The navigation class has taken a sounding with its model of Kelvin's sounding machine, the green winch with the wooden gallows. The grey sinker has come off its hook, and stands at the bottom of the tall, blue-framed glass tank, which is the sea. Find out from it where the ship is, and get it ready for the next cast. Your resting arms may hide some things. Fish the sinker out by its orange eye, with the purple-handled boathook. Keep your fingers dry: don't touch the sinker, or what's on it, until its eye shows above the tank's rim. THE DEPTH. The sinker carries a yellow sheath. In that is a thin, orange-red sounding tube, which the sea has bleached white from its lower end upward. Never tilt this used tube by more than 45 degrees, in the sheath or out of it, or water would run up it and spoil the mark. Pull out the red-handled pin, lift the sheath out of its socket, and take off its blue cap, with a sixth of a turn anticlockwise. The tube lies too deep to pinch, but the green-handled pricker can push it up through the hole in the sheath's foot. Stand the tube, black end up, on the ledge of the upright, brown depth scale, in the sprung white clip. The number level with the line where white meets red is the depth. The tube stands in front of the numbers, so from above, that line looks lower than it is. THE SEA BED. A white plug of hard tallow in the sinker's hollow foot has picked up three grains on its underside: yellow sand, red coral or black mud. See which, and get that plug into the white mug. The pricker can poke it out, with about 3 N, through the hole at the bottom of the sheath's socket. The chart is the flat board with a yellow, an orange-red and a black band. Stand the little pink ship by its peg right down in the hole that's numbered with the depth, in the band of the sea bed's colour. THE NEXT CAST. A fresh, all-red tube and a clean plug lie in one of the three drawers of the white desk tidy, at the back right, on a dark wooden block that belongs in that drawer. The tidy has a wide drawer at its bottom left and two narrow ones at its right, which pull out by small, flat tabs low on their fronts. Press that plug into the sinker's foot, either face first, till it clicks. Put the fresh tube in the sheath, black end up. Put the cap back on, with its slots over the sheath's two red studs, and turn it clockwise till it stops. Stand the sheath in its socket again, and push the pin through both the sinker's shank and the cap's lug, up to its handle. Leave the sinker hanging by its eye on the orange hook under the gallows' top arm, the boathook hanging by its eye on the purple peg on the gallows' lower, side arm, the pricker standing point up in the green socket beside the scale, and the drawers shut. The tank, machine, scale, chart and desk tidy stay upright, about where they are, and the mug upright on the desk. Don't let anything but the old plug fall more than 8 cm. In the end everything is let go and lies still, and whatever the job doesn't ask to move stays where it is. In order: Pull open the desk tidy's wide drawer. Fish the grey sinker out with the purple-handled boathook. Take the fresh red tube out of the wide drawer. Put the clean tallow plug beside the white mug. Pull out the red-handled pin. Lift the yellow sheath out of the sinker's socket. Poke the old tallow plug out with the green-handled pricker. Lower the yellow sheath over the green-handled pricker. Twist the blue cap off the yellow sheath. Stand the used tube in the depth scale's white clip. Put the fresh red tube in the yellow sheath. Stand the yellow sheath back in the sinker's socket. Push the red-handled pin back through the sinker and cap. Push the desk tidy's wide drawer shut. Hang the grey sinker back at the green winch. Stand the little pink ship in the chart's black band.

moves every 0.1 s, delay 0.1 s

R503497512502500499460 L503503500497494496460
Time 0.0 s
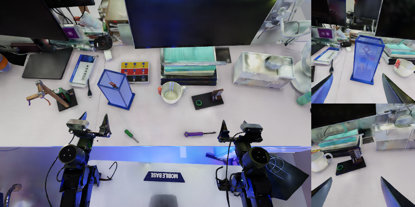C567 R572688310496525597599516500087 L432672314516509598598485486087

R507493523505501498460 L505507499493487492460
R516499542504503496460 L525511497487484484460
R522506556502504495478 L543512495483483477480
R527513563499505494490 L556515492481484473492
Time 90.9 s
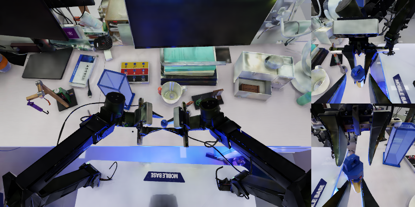C567 R498675301405531500500500600017 L500664300594534501501500400039

L506503500
L507505500
L506504500500499499500
L503502501500499499460
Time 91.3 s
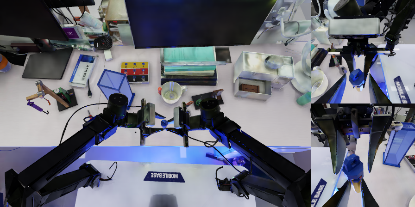C567 R498675301405531500500500600017 L502665300594534501501500400039

L501500501500499500460
L500500501500500500475
L500500500500500500476
L500500500500500500476
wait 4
R500499503501506500490 L499500503501493500490
R501499505501513501490 L499500506501487500490
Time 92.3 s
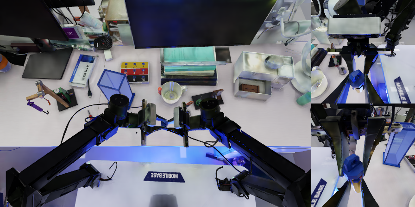C567 R498675301405531501501499600017 L502666300594534502502500400024

R501499506501519501490 L498500508501481500490
R501499507500521500490 L498500508500478500490
R501499506499522500490 L497500507500477500490
R502500506499523501490 L496501507499477500490
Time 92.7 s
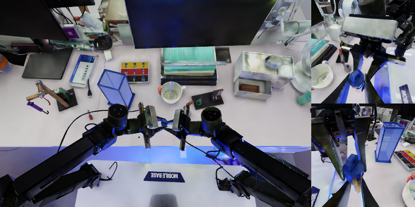C567 R498675302408531524524498597017 L502665301591534525526501403024

R502500505499522501490 L496501506499477499490
R503499505499522501490 L496500505499478499490
R502499503499517501490 L497500504499482499490
R501499501499512502490 L498500503499486499490
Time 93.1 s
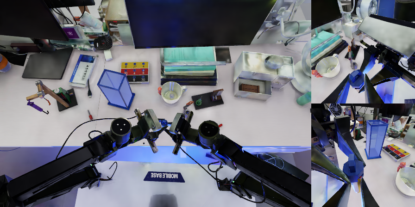C567 R498675301415531543544499590017 L502666301584534543546500411024

R500499501500507501490 L498496502499492500490
R500498502500504501490 L498491502499496500490
R501499502 L498490501
R501500502 L498490501
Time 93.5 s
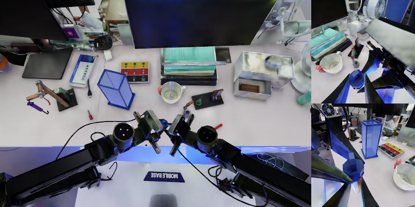C567 R498675301418530549551500586017 L502664301580536549553499415024

L499490502
R501501502 L499489502
R501501502 L499489502
L499492501501500499490
